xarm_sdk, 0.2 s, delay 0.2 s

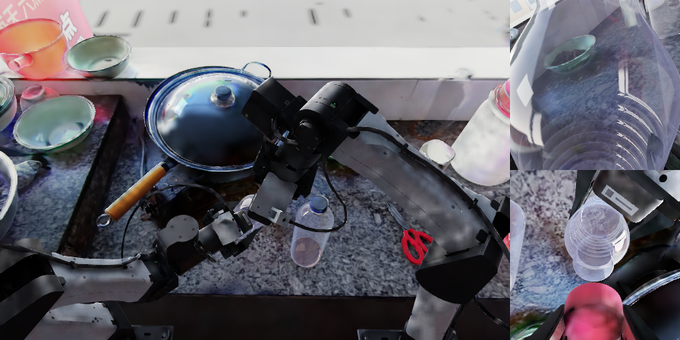R 230 -9 282, 20 26 -95, 27 91 31, 35. L 242 40 146, 65 -73 -20, -74 -57 -35, 69. Camera -116 9 791, 60 2 -80, 2 -100 -1
right.set_servo_cartesian([230.3, -8.7, 282.1, 162.1, 6.3, 161.3])
right.set_gripper_position(301)
left.set_servo_cartesian([242.0, 40.2, 145.7, -119.6, -66.0, -110.9])
left.set_gripper_position(596)

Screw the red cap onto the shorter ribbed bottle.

right.set_servo_cartesian([220.1, -13.7, 296.5, 160.5, 7.5, 165.3])
right.set_gripper_position(207)
left.set_servo_cartesian([242.0, 40.2, 145.8, -119.6, -66.0, -110.8])
left.set_gripper_position(504)
